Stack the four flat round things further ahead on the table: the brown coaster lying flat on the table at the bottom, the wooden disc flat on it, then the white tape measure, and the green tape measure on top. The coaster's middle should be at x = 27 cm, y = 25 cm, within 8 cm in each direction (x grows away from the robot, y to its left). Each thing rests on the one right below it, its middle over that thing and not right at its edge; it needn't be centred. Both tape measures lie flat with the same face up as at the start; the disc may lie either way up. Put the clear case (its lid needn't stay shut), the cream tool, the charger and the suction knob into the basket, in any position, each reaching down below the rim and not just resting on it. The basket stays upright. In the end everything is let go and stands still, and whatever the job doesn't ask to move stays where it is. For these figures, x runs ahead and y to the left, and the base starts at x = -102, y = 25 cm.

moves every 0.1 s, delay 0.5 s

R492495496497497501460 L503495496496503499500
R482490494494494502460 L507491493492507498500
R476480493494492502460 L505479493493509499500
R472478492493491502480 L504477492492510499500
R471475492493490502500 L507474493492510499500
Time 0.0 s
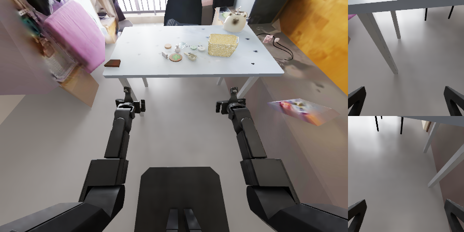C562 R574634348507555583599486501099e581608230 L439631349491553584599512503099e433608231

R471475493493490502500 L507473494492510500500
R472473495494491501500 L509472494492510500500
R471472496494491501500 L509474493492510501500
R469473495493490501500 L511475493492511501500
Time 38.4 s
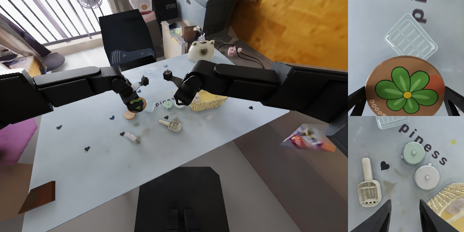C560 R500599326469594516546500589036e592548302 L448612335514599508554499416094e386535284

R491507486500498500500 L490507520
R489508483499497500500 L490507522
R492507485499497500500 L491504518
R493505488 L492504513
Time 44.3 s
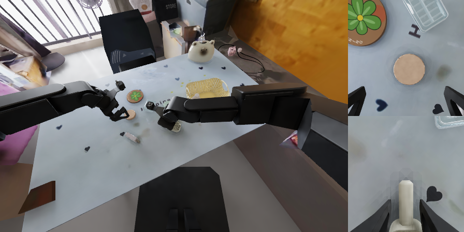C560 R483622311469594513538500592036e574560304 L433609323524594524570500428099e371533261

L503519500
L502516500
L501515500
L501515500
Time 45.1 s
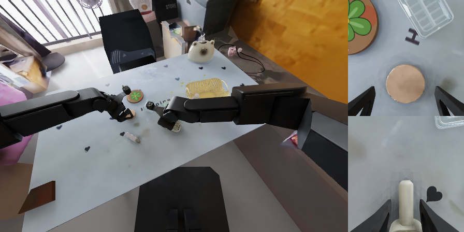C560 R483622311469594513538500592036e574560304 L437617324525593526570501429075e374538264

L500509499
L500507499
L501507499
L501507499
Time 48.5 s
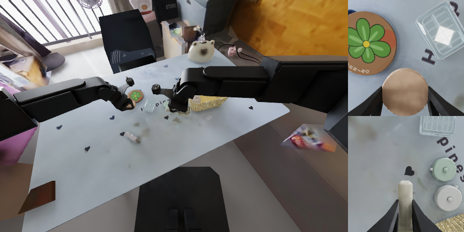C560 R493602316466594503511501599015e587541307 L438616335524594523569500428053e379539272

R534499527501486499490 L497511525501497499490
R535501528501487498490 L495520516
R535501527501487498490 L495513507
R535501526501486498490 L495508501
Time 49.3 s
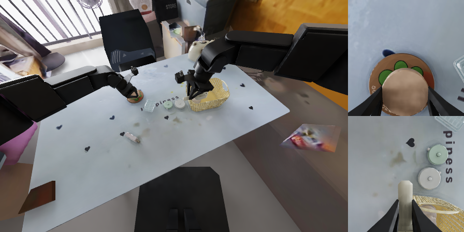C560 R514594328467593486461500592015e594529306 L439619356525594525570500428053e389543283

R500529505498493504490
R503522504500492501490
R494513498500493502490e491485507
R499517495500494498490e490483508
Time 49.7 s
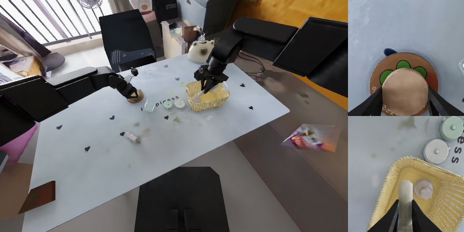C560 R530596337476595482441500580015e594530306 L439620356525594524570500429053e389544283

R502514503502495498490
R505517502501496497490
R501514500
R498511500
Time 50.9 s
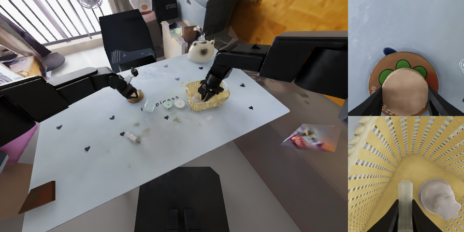C560 R534618340474593475431500573015e586532309 L438620356525594524570500429053e389544283

R497503498
R497503498
R497503498
R497502498
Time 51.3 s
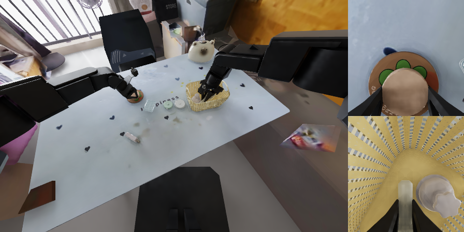C560 R534619342475594477431500573015e585531310 L438620356525594524570500429053e389544283

R498502498
R499502498
R499501499
hold
hold
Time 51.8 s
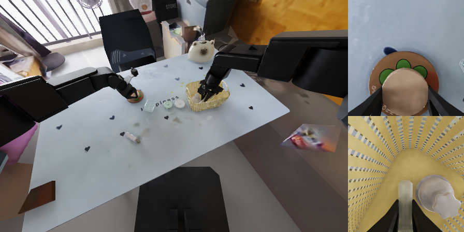C560 R534619342475594476431500572015e585532310 L438620356525594524570500429053e389544283

hold
hold
R500500500500500501514 L500501500500500500521
R500500500500500500513 L500501501500500500521
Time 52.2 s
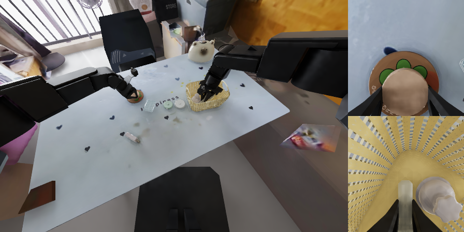C560 R534620341476594476431500572015e584532310 L438620356525594524570500429053e389544283

R502500500500500500512 L501501500500500500517
L501500500
hold
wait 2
R500486500 L501491497500502500500
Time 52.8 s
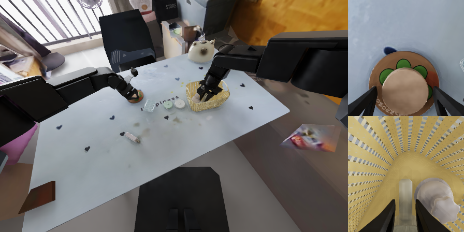C560 R533620341475594476430500572026e584532310 L438620356525594524570500429071e389544283

R500471500 L501482495500504500500
R493460502501503501500 L502479489501508499500
R488456506503506502500 L504479486502511499500
R488470504502504503500e504483500 L504485489502508499500
R485475503501506503500e499482502 L505489485501510499500
R488475503501508498500 L506491478501515500500
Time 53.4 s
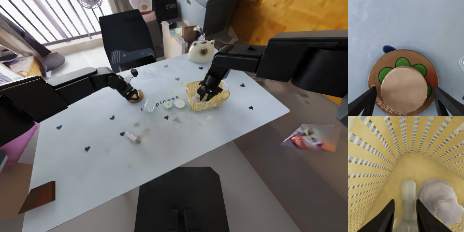C560 R533618340477594474430502571027e585531310 L438620354524594523569500428072e388543283

R478477502501510500500 L503493474501516501500
R473478505501512501500 L503494473500516500500
R471486504502512499500 L505495473500517500500
R467495500501512498500e481484507 L505494474501517500500
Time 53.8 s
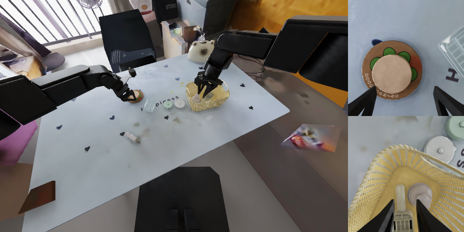C560 R528605340473593477435500576027e587526310 L438615349528594520560499420072e384540279

R465502494500511499500 L505494473501516500500e492498490
R464504494500511499500 L504494472500516500500e493498490
R464507492499510500500 L506494473500516499500
R464510492499510500500 L505495473501516499500
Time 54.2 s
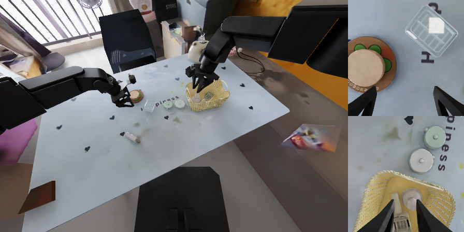C560 R519596341469593482450500586027e585520311 L440613338532594513540499408072e381538276

R463512490499511500500 L505495472501516499500
R464515489498511500500 L504496470500516499500
R462514488498510501500 L505497470499516499500
R462513491499511501500 L505497471500516500500
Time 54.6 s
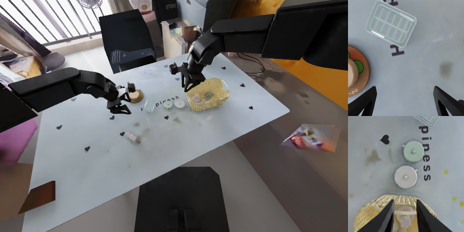C560 R506596342467594490469499595027e579517313 L441612327533594505517500401072e379536273

R461512490498511501500e479525501 L505496471500517500500
R462511490498510501500e479525500 L506496470499516499500
R471505492498506503500 L505497482500509499500
R477502496499505502500 L504497484500508499500
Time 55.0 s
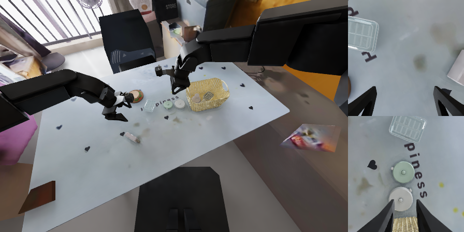C560 R493600341466594498488498599027e571522314 L442611316534594498494500400072e376535270

R479502501500509501500 L502497484501510500500
R476503497499507502500 L504497485500509499500
R480504494498504502500 L505496489500506499500
R485502499499505502500 L503497492501505499500
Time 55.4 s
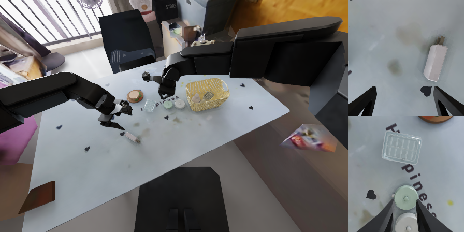C560 R480606338467594502504500600027e563529315 L443610306532594491473500404072e375534268

R488501501500505501500 L502497491501505499500
R487501499499504501500 L502497492500504499500
R487501498499503501500 L502497493500504500500
R488501499499503501500 L502497495501504500500
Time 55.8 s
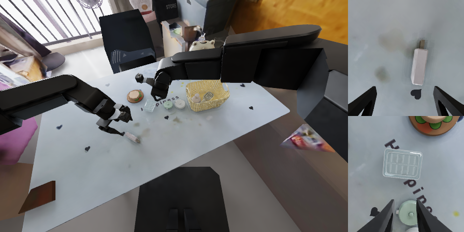C560 R473608338467594505513499599027e558532315 L443610300531594486462499408072e375534267

R489501500499504502500 L503497494501504499500
R488501499499504502500 L503497494500504499500
R492500499 L501498496
R493498499 L502498499
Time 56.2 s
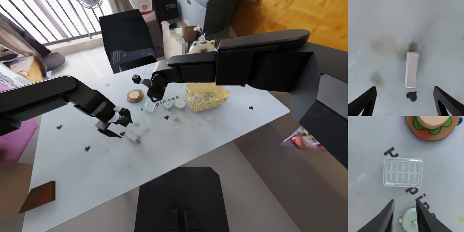C560 R470609338468594507518499598027e555534315 L444609297530594485456500410072e375535267

R496497501 L502498500
R496498500 L502498500
R496498500 L502498500
R496498500 L502498500
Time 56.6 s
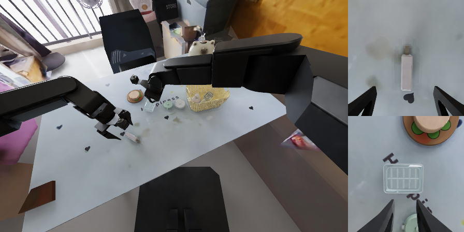C560 R467610338468594509522499597027e553535315 L444609295529594483452499412072e375535267

R497499500 L502498500
R498500500
hold
hold
hold
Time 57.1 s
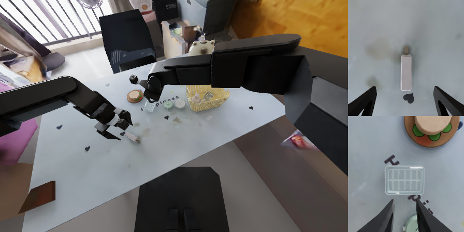C560 R467610338467594509523499597027e553536315 L444609294529594483452499413072e375535267

R499500500500500500540
R499500500500500500540
R500500500500500500540
R500500500500500500530
R501500500500500500518
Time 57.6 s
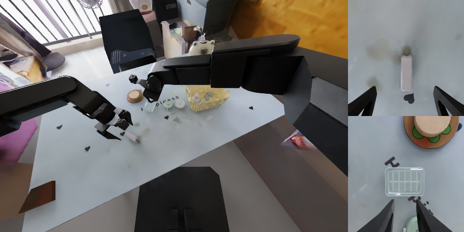C560 R466610338466594508523500597027e552536315 L444609294530594483451500413072e375535267

R501500500500500500506
hold
hold
hold
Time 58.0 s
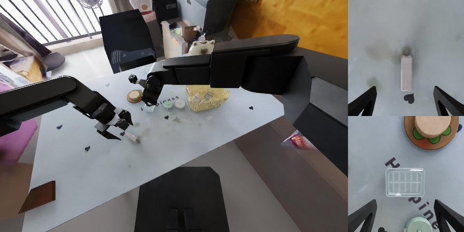C560 R466609338466594508523500597079e552536315 L444609294530594483451500413072e375535267

R499508500
R497516501
R496523501
R495522501
R498520501
R500516502
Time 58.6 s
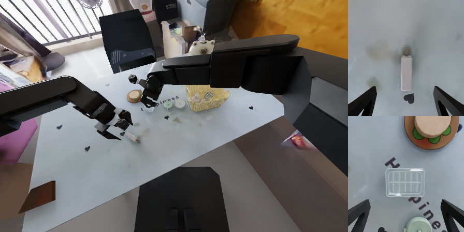C560 R466610338466594508523500597090e552536314 L444609294530594483451500413072e375535267

R501514501
R501512500
R500512499
R500512500e496511497
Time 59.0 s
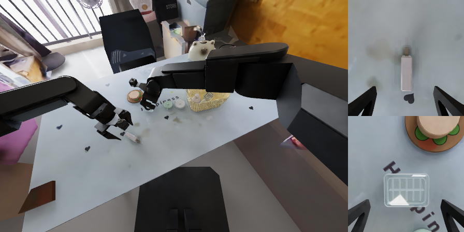C560 R463616338465593508524501597090e549540314 L444609294530594483451500413072e375535267

R499513500e496511497
R498510499
R498503501
R499500502
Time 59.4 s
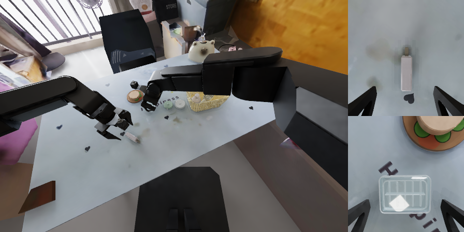C560 R463619338465594508525501597090e548542313 L444609294530594483451500413072e375535267

hold
hold
hold
hold
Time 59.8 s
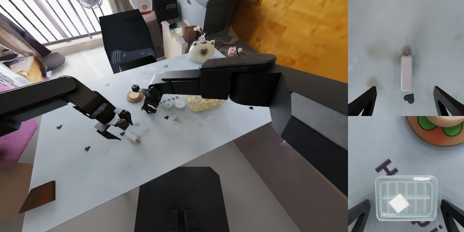C560 R464623338467594507524501597090e547545312 L444609294530594483451500413072e375535267

hold
hold
hold
hold
R500501500500500499460 L502505499500500500466
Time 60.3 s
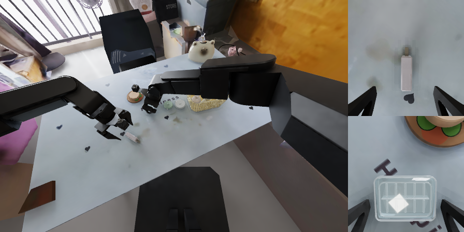C560 R464623338467594508524500597090e547545312 L444609294530594483451500413072e375535267

R500501499500500499460 L503510497500500500466
R499500499500500500471 L505516495500501500479
R500500499500500500478 L506519494
R504489500500502500478 L508519495
R508477501500504500478 L507519497
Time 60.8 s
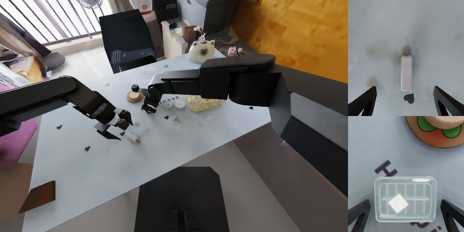C560 R463623338467594508524500597083e546545312 L444609294530594483451500413065e375535267

R516470501499507500490 L505518498
R527470506500512500490 L504518499
R532475505499513500490e538498500 L501513501
R531478500498513500490e536501498 L500507501
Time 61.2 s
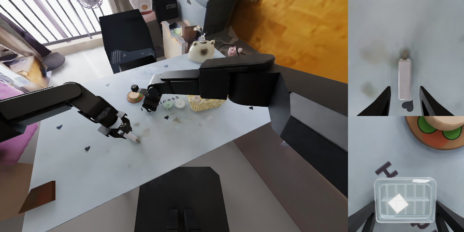C560 R463623338467594508524500597069e547544312 L445614293530594484451500413036e375538266

R528478501499514501490 L499504503
R530481499499512500490 L499504503
R531479501499513500490 L499504503
R532477503498514500490 L499504503
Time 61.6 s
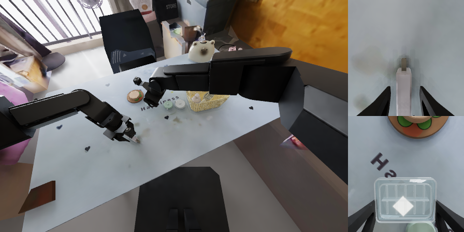C560 R470614340471595513537499593069e554541313 L447619291530594483450500413036e376541267

R531476503499513500490 L500503502
R531476504499514500490 L501502501
R532479503499514500490
R533480504499514500490
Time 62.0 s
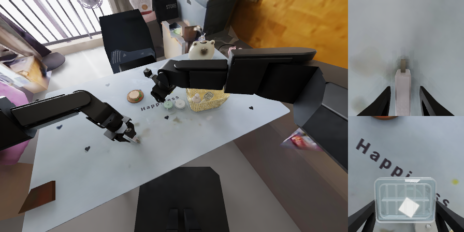C560 R482607341476596517556499583069e566540313 L447620291530594483450500413036e377542267

R535484503499515499490
R536487504499516500490
R536492503498516500490
R538495504498517500490
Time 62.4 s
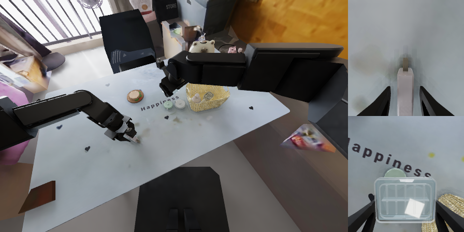C560 R494599342482596520572500569069e575538311 L447620292530594483451500413036e377542267

R538497504498517500490
R538498502497517500490
R537504502497517500490
R536510501497516500490e519500491
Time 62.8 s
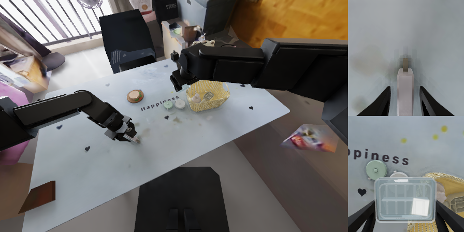C560 R507595344488597522586499551069e583536310 L447620292530594483451500413036e377542267

R534519500497515500490e516505491
R533521503498514499490
R523519499497509499490
R519519499497507500490
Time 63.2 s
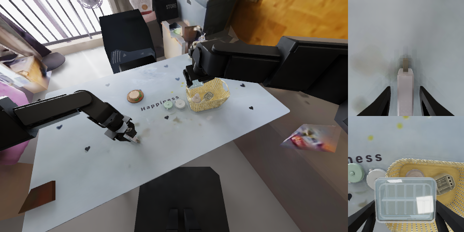C560 R521593347495597522596499529069e590535307 L447620292530594483451500413036e377542267

R518516502499507500490
R520517502498508500490
R517515500498507500490
R513511501499505500490
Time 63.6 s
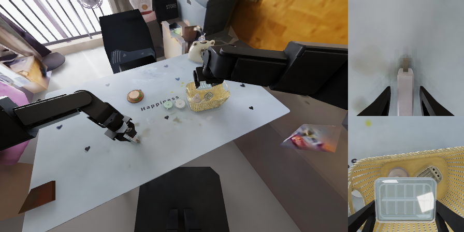C560 R531599347498598520599500511069e595537304 L447620292530594483451500413036e377542267

R510510500499504500490
R510511500499504500490
R509510500499503500490
R508509500
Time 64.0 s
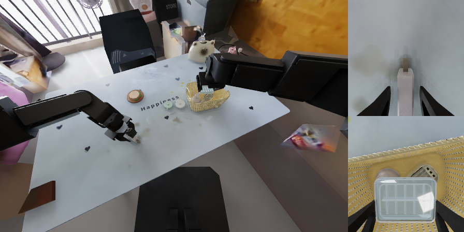C560 R536605347500598519600500505069e596541303 L447620292530594483451500413036e377542267

R508508501
R507509500
R507506500
R506503500
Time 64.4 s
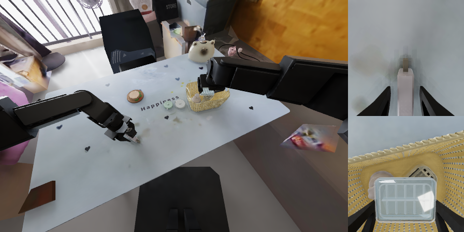C560 R537609347500598518600499502069e596543302 L447620292530594483451500413036e377542267

R505501501
R505501501
R505500500
R505500500
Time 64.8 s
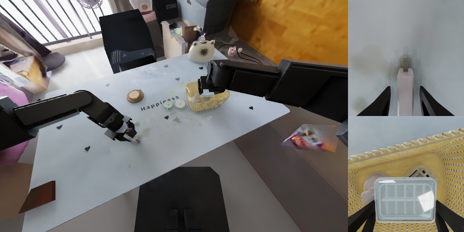C560 R538611347501598518600499501069e596545301 L447620292530594483451500413036e377542267

R505501500
R504502499
R502501499
hold
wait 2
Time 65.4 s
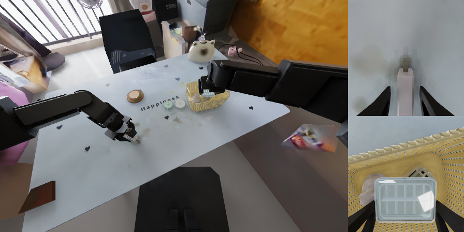C560 R539611348501598518600499500069e597545301 L447620292530594483451500413036e377542267

R500500500500501501514 L500500500500500500464
R500500500500501501514 L500501500500500500464
R500501500500500500512 L500501500500500500479
L500500499500500500484
L500500500500500500484
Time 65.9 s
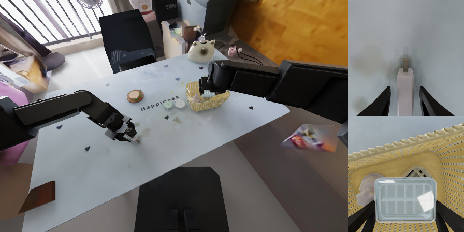C560 R539612347501598518600499500069e597545301 L447620292530594483451500413036e377542267

L500500500500500500484
hold
R501491499
R501481499
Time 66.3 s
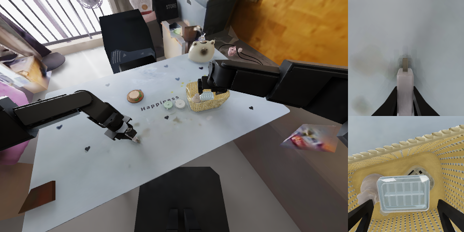C560 R539611348500598518600500499081e597545300 L447620292530594483451500413017e377542267

R503473500 L503489502
R503470500 L507478504500499500490
R505474496501497500500 L517475512502498499490
R507475494500496500500 L526479515502497499490
R512480492500496500500 L532484513500498499490
R516485491501495500500 L533487515501498500490
